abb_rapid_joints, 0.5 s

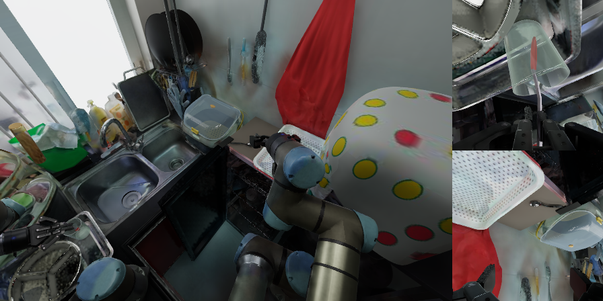R joints 64 -144 134 -137 -68 -14, 376 -228 617, 85 1 -52, -1 100 1, 88. L joints 154 -81 124 -91 -139 162, 194 551 312, 49 -73 -48, 87 39 30, 9. Camera -115 -70 1104, 66 -1 -75, -2 -100 0
T_ROB_R: MoveAbsJ [64.4,-143.6,134.4,-136.5,-68.1,-13.7], vmax, fine, tool0;
T_ROB_R: g_MoveTo 87.6;
T_ROB_L: MoveAbsJ [154.2,-80.5,124.1,-91.0,-139.2,161.7], vmax, fine, tool0;
T_ROB_L: g_MoveTo 9.5;

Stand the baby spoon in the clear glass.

T_ROB_L: MoveAbsJ [154.2,-80.3,124.2,-91.2,-139.2,161.7], vmax, fine, tool0;
T_ROB_L: g_MoveTo 39.9;
